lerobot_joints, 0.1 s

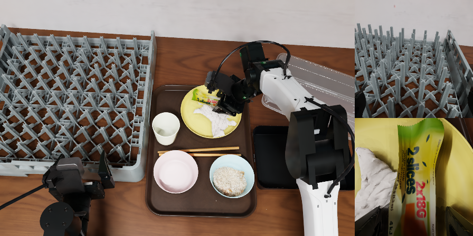R joints 15 143 114 -47 -28 -59, 497 -50 24, 10 51 -86, 97 -23 -2, 55. L joints 6 1 0 -8 0 -4, 241 278 177, 98 12 -15, 13 -99 7, 91. Camera 15 54 846, 46 2 -89, 7 -100 1
{"right_j1.pos": 15.2, "right_j2.pos": 142.6, "right_j3.pos": 113.6, "right_j4.pos": -46.6, "right_j5.pos": -27.7, "right_j6.pos": -59.0, "right_grip.pos": 61, "left_j1.pos": 6.0, "left_j2.pos": 1.2, "left_j3.pos": 0.0, "left_j4.pos": -8.0, "left_j5.pos": 0.3, "left_j6.pos": -4.4, "left_grip.pos": 100}

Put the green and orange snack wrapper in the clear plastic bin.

{"right_j1.pos": 15.3, "right_j2.pos": 142.6, "right_j3.pos": 113.5, "right_j4.pos": -46.9, "right_j5.pos": -27.5, "right_j6.pos": -58.9, "right_grip.pos": 59, "left_j1.pos": 6.0, "left_j2.pos": 1.2, "left_j3.pos": 0.0, "left_j4.pos": -8.0, "left_j5.pos": 0.3, "left_j6.pos": -4.4, "left_grip.pos": 100}
